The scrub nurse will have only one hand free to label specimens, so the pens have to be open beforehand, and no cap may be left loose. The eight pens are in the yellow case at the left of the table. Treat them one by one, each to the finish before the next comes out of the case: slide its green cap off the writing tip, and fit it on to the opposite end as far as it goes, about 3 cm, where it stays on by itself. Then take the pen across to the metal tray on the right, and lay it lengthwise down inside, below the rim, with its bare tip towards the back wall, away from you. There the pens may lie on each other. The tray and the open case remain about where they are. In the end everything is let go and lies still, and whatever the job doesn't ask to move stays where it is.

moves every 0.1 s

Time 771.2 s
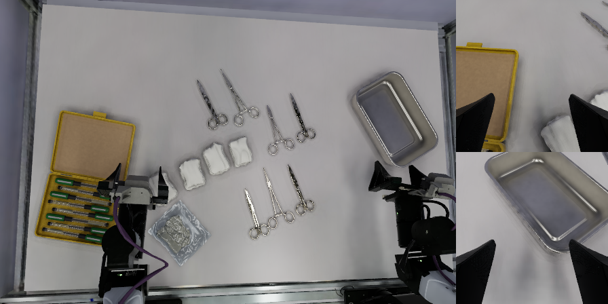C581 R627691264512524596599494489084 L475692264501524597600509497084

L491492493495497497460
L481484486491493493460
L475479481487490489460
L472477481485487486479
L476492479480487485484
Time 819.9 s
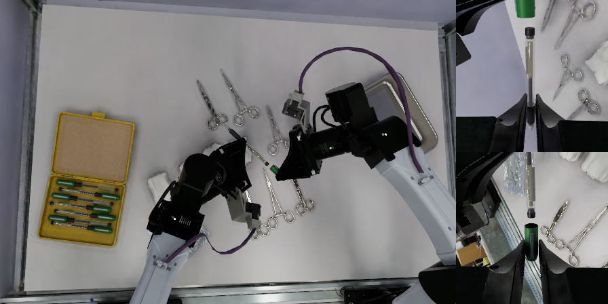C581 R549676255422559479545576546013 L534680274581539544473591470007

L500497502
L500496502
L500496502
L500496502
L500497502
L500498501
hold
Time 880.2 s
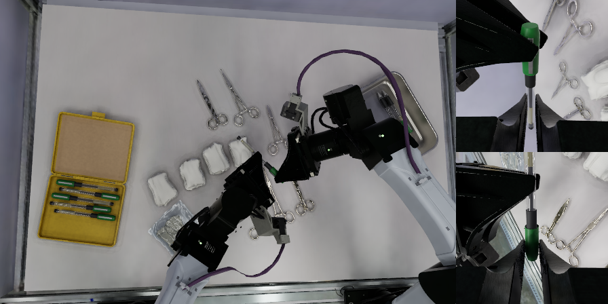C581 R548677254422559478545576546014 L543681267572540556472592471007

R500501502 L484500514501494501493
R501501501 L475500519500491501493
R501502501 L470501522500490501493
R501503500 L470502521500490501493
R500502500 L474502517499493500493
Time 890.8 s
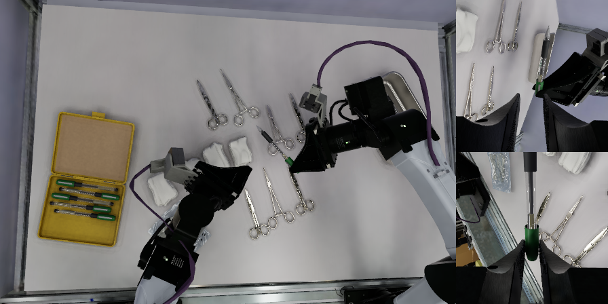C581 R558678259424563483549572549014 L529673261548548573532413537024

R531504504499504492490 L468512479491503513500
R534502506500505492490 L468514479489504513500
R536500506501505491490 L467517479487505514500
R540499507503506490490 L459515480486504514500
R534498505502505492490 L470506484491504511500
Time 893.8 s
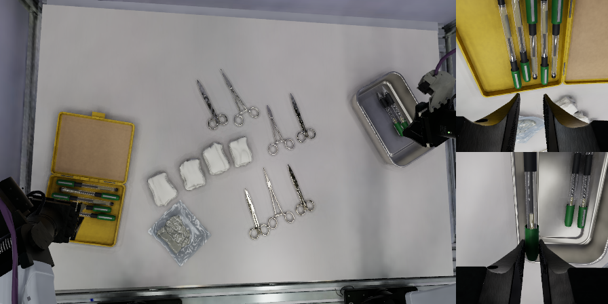C581 R632684283476591533586504551014 L441693238486598515522489597024

R523514503501501496490 L487523495493496503500
R521516501500502497490 L490525495494496502500
R519517500499502498490 L492526493493496500500
R517520498498502499490 L494524492494496500500
R515520497497502499490 L494520493494496500500
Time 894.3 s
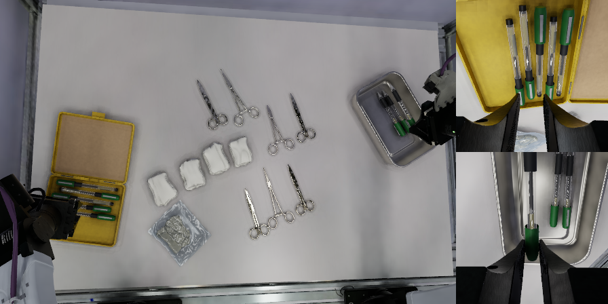C581 R636685285478590537585499552014 L437699238482598512520492598024

R513521497496502500490 L496518493495496500500
R512522497496502500490 L496517493494496499500
R512523497495503500490 L497518492494497499500
R512524497495503501490 L497518491494497499500
R511525496495503501490 L499516491494497498500
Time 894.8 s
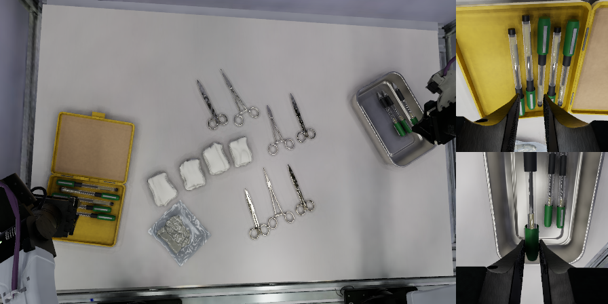C581 R638685286479590539585497552014 L436702238480597511518493598024

R509525495494503501490 L500513491494498498500
R507525495494502501490 L500510492495498498500
R506525494493502501490 L501509491495498498500
R506525494493502501490 L501509491495498498500
R506525494493503501490 L502509490495499497500
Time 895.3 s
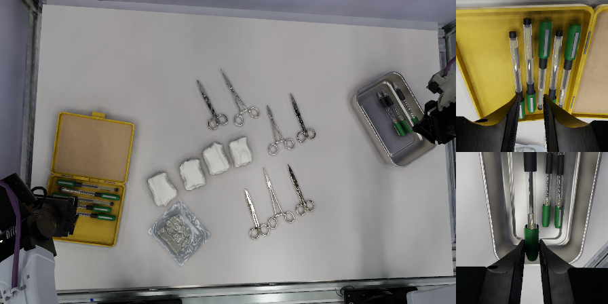C581 R639687286479590538585498552014 L435704238479597510516494598024

R506522494494503501490 L502508491495499497500
R504514495496502501490 L502506492496499498500
R503504498 L503503494497500498500
R501498501 L503501496
R499497502 L502500497
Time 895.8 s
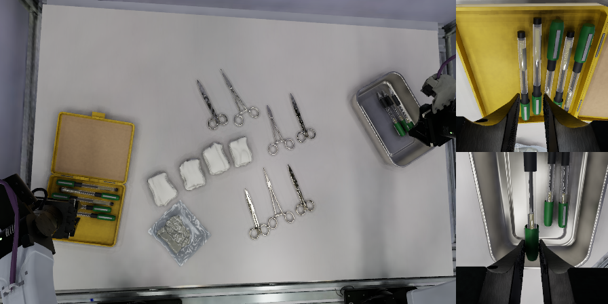C581 R641692284479592534586501551014 L436705236481598506515497599024

R499497501
R499497501
R499497501
R499497501
R499497501
R499498501
R499497501
R500498501
R499498501
R500498501
R500498501
R500498501
R499498501
R500498501
R501513502 L501507499497500499492
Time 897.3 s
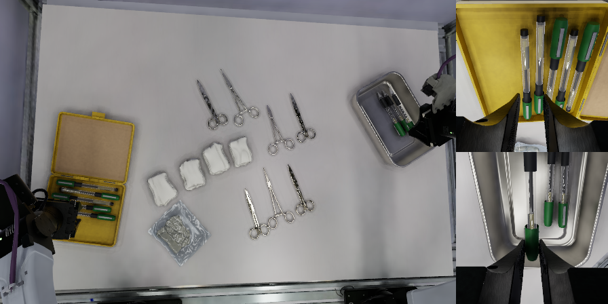C581 R641692284479592534586501550014 L436706235482598505515498599024

R502524502 L502514497495500497492
R501527502 L503515497495500497494
R501534498 L503513497495500497500
R501534499 L502510498497500498500
R501536498 L502509498497500498500
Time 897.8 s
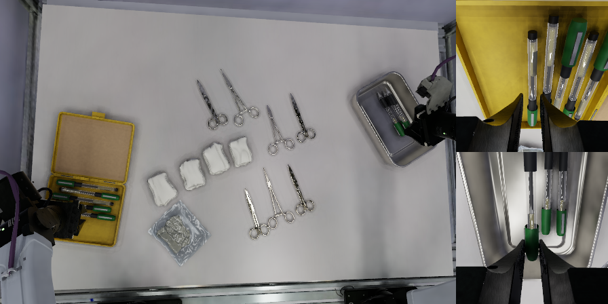C581 R641698286480591536586499550014 L437711233487599498515504599017

R501535497 L502509498497500498500
R501531497 L501508498497500499500
R501526497 L501507499498500499500
R500524497 L501506499498501499500
R500525495 L501506499498501499500
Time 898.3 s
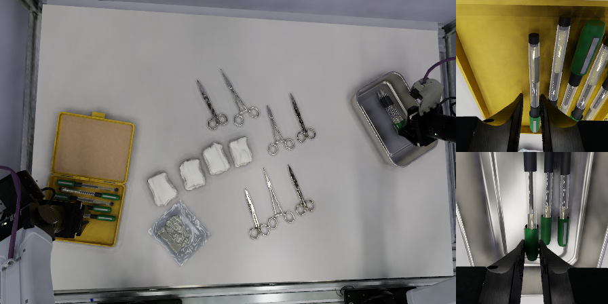C581 R641703286480591537586499550014 L438714232489599494515507599017

R500525494497500501490 L501505499
R500524493497500501490 L501504500
R500523493497500501490 L501504500
R500520494497500501490 L501504500
R500518494497500501490 L501504500
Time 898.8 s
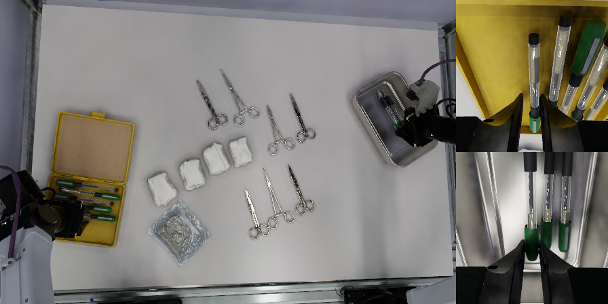C581 R641706287480591538586498550014 L438714232490599494515508599017

R500517493496500501490 L501504500
R499516492496500501490 L501504500
R499516492496500501490 L501504500
R499516492496500501490 L501504500
R499515492496500501490 L501504500
